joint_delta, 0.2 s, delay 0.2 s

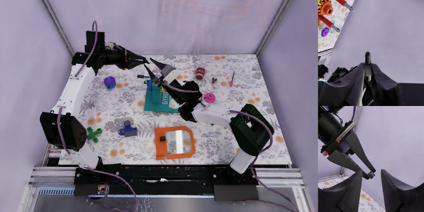R joints 46 97 58 66 -3 -21, 351 66 374, 56 68 48, 60 -73 34, 32. L joints -14 95 97 -40 46 -83, 389 100 356, 45 -79 -42, 50 -17 85, 9. Camera -194 15 965, 51 2 -86, 1 -100 -1

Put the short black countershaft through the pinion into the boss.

R496498500481495499499 L500500500500500500491
